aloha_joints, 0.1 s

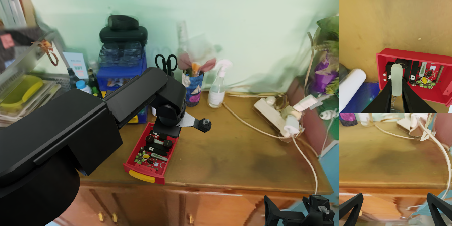R joints 3 5 -2 -113 -6 -1 43, 437 -240 14, 92 -2 -39, -2 -100 0, 99. L joints 85 -9 -86 43 45 -68 -58, 607 72 90, 23 3 -97, -94 26 -21, 14. Camera 240 63 550, 69 2 -72, 2 -100 -1
[1.475, -0.155, -1.500, 0.743, 0.794, -1.178, -1.018, 0.14, 0.049, 0.096, -0.043, -1.967, -0.102, -0.018, 0.749, 0.99]

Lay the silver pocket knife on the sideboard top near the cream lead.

[1.450, -0.031, -1.491, 0.707, 0.759, -1.045, -1.009, 0.00, 0.049, 0.096, -0.043, -1.967, -0.102, -0.018, 0.749, 0.99]
